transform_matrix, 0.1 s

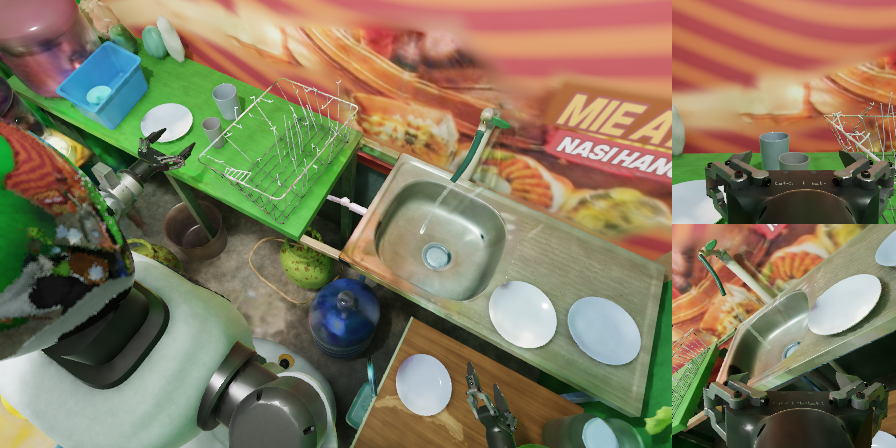R 270 -497 370, 83 40 -40, 5 -76 -65, 102. L 429 444 433, 100 0 -5, 0 -100 0, 102. Camera 28 -276 1224, 41 24 -88, 49 -87 0
right matrix: 0.561 0.046 0.826 0.270 -0.521 -0.756 0.396 -0.497 0.643 -0.653 -0.401 0.370; gripper: 0.102
left matrix: 0.054 0.001 0.999 0.429 -0.001 -1.000 0.001 0.444 0.999 -0.001 -0.054 0.433; gripper: 0.102

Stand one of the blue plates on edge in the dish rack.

right matrix: 0.504 -0.147 0.851 0.236 -0.752 -0.560 0.348 -0.505 0.425 -0.816 -0.392 0.280
left matrix: 0.053 0.001 0.999 0.428 0.000 -1.000 0.001 0.444 0.999 0.000 -0.053 0.433
